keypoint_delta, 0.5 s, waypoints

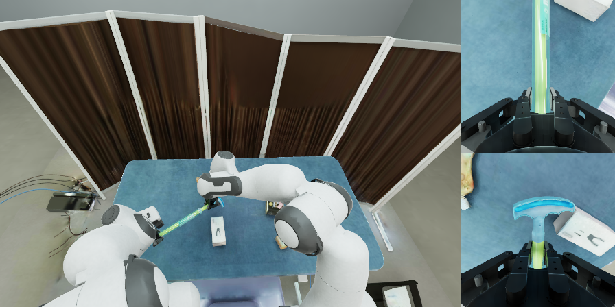R -79 968 530, -25 95 -17, 59 1 -80, 16. L -287 970 377, 23 96 18, 59 1 -81, 26. Camera 1081, 3 74 67, 100 -3 0

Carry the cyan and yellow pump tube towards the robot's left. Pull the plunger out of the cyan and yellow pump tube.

R490497483510501486491500512 L488495482488499520519500478
